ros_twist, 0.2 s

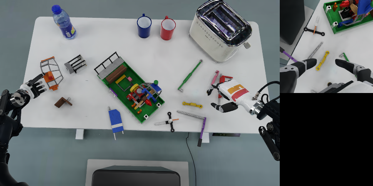R 411 -273 224, -3 55 -84, 90 38 22, 31, tips -8 105 205, -9 159 209, -16 119 145, -37 123 145, -55 128 144. L 534 440 90, 79 -59 -19, 15 48 -86, 6, tips -16 130 182, -10 166 180, 1 134 131, 21 141 129, 39 150 128. Camera 182 -12 1023, 29 1 -96, 4 -100 0

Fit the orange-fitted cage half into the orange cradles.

right_twist: {linear: {x: 0.000, y: 0.000, z: 0.000}, angular: {x: 0.00, y: 0.00, z: 0.00}}
right_gripper: {position: 0.037}
right_thumb: {thumb_x: 0.000, thumb_y: 0.000, thumb_z: 0.000}
right_index: {index_x: 0.000, index_y: 0.000, index_z: 0.000}
right_middle: {middle_x: 0.000, middle_y: 0.000, middle_z: 0.000}
right_ring: {ring_x: 0.000, ring_y: 0.000, ring_z: 0.000}
right_little: {little_x: 0.000, little_y: 0.000, little_z: 0.000}
left_twist: {linear: {x: -0.001, y: -0.001, z: -0.002}, angular: {x: 0.00, y: 0.00, z: 0.00}}
left_gripper: {position: 0.000}
left_thumb: {thumb_x: 0.000, thumb_y: 0.000, thumb_z: 0.000}
left_index: {index_x: 0.000, index_y: 0.000, index_z: 0.000}
left_middle: {middle_x: 0.000, middle_y: 0.000, middle_z: 0.000}
left_ring: {ring_x: 0.000, ring_y: 0.000, ring_z: 0.000}
left_little: {little_x: 0.000, little_y: 0.000, little_z: 0.000}
